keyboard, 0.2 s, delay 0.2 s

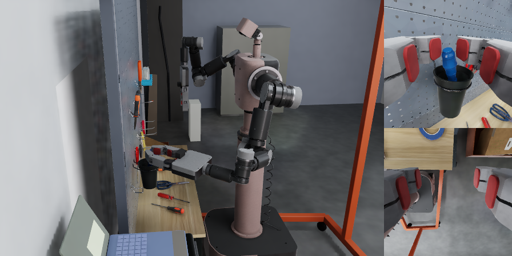R -51 681 2266, -1 100 0, -10 0 99, 105. L -179 620 1409, -87 -6 48, 49 -1 87, 22. Camera 958, 0 34 94, 100 0 0

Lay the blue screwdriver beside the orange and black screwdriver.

L> r35 k1 x1
